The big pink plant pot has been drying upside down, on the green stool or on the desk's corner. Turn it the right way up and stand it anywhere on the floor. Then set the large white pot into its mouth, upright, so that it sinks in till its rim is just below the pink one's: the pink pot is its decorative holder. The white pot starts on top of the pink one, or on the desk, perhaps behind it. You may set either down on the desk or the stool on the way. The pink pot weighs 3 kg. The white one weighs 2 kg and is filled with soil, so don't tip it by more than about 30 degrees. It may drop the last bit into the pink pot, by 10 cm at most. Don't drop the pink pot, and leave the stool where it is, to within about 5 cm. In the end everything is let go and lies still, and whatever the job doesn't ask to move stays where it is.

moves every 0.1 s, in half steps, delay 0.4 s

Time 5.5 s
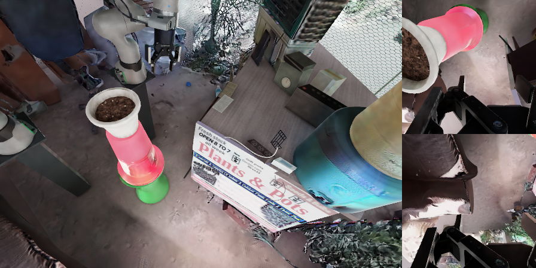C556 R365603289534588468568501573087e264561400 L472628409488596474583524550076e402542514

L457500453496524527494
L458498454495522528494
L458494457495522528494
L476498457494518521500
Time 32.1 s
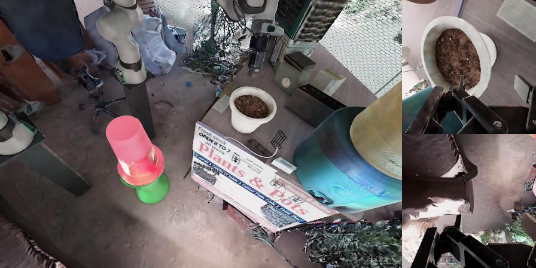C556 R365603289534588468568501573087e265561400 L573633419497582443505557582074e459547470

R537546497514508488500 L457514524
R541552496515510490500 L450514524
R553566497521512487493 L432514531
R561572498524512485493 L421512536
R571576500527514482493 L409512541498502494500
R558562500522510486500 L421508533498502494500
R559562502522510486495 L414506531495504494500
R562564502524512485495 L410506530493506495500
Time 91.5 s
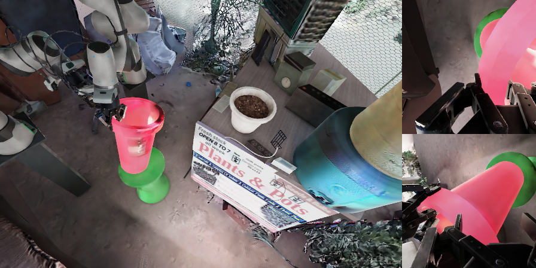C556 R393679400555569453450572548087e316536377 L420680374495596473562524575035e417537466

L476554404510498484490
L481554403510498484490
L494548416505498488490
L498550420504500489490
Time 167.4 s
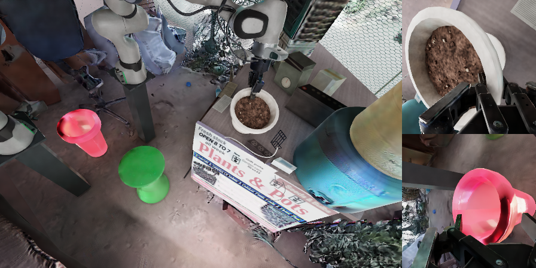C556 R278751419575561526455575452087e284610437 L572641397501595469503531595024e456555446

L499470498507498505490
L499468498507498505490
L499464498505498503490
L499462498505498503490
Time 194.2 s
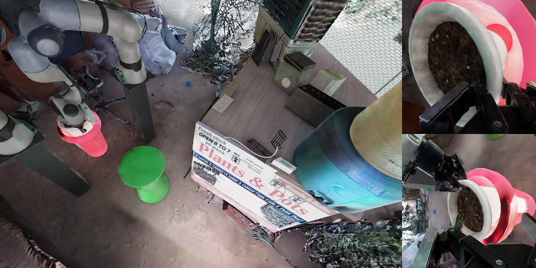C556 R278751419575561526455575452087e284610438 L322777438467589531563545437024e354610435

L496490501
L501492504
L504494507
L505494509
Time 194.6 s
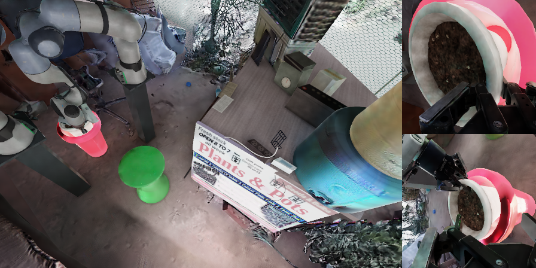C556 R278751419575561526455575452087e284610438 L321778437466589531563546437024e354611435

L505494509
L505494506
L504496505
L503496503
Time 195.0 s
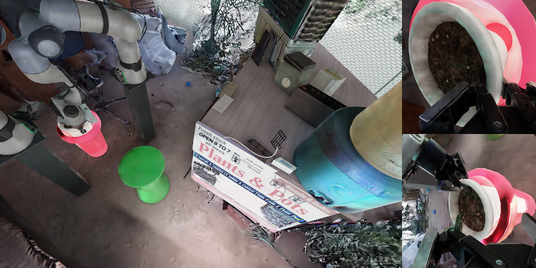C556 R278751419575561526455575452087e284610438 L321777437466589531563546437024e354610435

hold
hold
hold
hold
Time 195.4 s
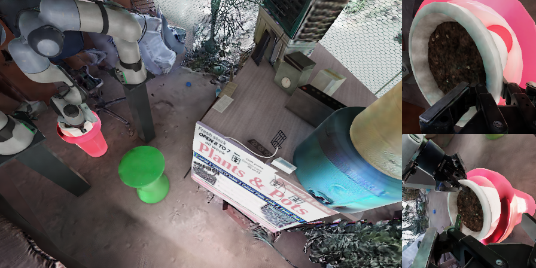C556 R278751419575561526455575452087e284610438 L321777438466589531563546437024e354610435

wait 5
L500502497498500501519
L500502497498500501519
L500502497498500501519
L504506499499500498511
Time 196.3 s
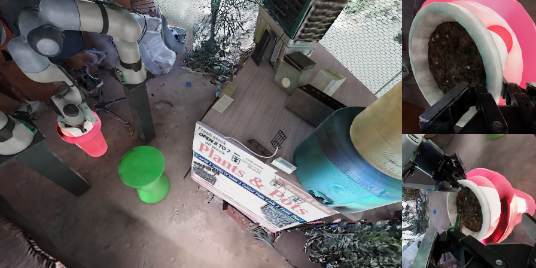C556 R278751419575561526455575452087e284610438 L321777438467589531563546437024e354609435

L508514506
L521526509498500494500
L528536502496500493500
L526536496496500493500
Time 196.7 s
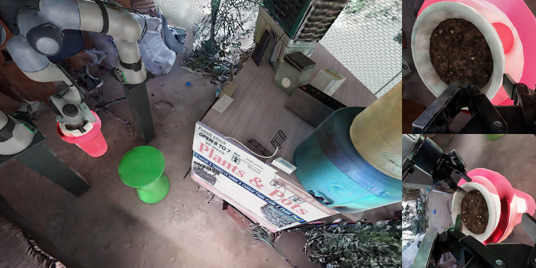C556 R278751419575561526455575452087e284610438 L320774437465588531562547437043e354608435

L516534491496500495500
L507526489
L498518486
L493510485
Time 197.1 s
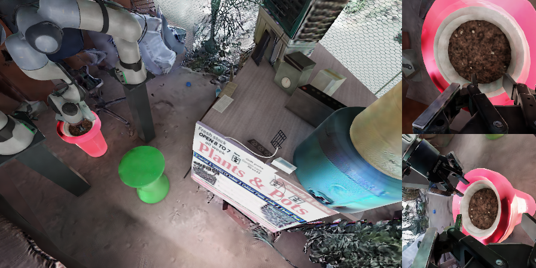C556 R278751419575561526455575452087e284610438 L320773439465588532562548438043e355607435

L494504490
L502482490
L512464490
L518448487
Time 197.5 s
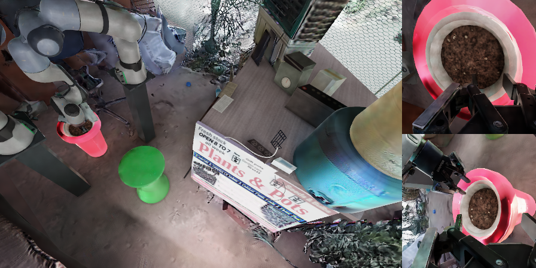C556 R278751419575561526455575452087e284610438 L322777439466589531563546437043e354609435

L522430486
L528416489
L532410491
L533404496
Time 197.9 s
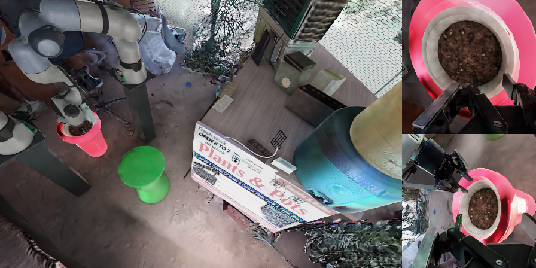C556 R278751419575561526455575452087e284610438 L322777436466589530563545437043e354609435

L536404499
L537384500506504500517
L538366499507504499517
L540344498507502499533
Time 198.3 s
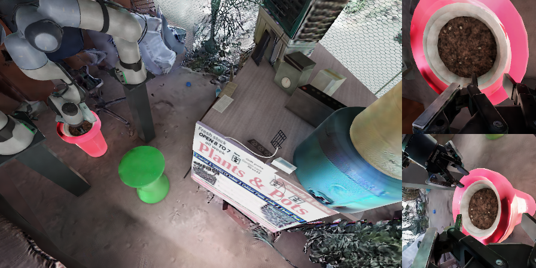C556 R278751419575561526455575452087e284610438 L323770432466590528564544437043e356603434

L543326498508500501520
L535360507508500501527
L536374514508500501515
L534388518510500499510
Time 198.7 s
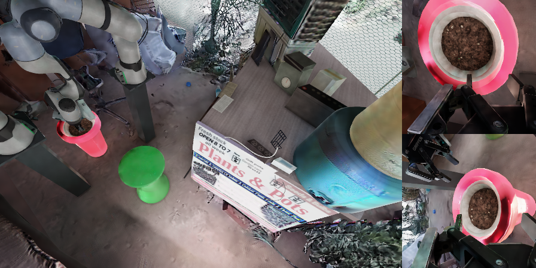C556 R278751419575561526455575452087e284610438 L326759429466590527563543435059e359592434

L529420522510502499500e548426517
L523442520510502499500e538448510
L520462520508500501500
L514474522508500501500
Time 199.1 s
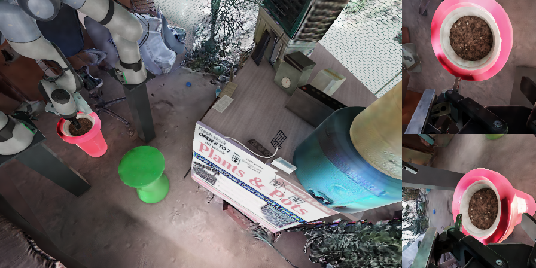C556 R278751419575561526455575452087e284610438 L329741425466590527563543435088e365576437

L512480524508500501500
L508480522508502501500
L507480518506502500500
L505480509
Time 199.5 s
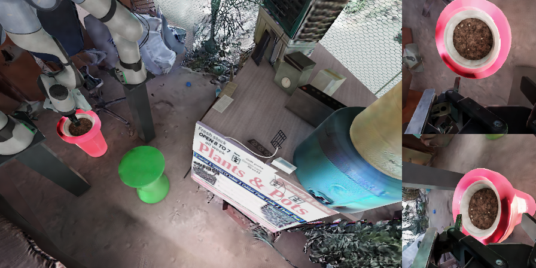C556 R278751419575561526455575452087e284610438 L331735425466590527563543436088e369570439

L501484504
L500492503
hold
L500504500
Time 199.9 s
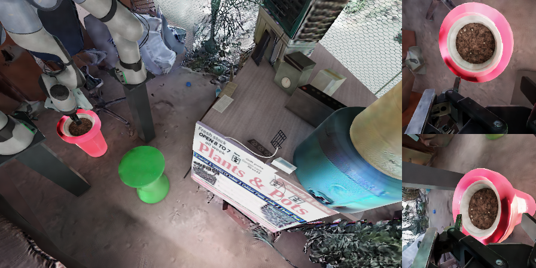C556 R278751419575561526455575452087e284610438 L332734427466589530563545437088e370569439

L499508498
L499508498
L499508498
L499508498
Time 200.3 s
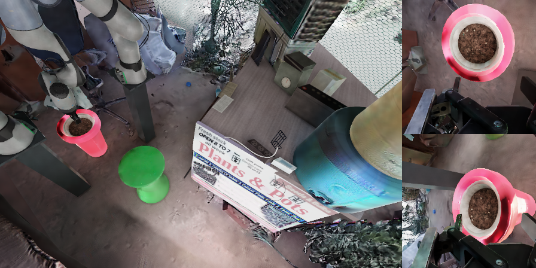C556 R278751419575561526455575452087e284610438 L332732428466589530563546437088e372567440

L499508498
L499508498
L499508498
L499506498
L497506497
L497504497
L496504495
L497502497
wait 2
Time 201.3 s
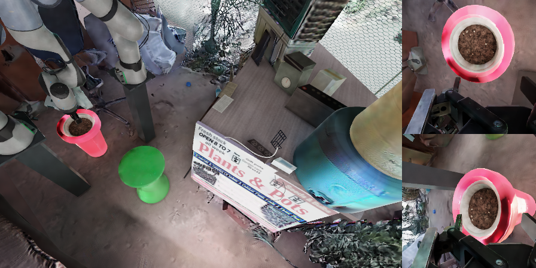C556 R278751419575561526455575452087e284610438 L333732428466589531563546437088e371567439

hold
hold
hold
hold
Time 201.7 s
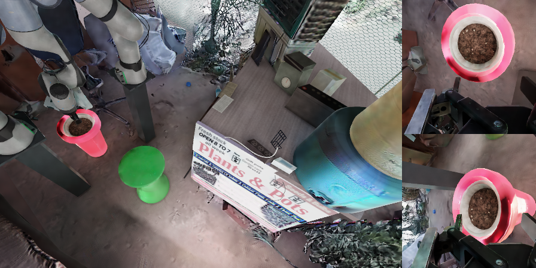C556 R278751419575561526455575452087e284610438 L332733428466589531563546437088e371568439

done
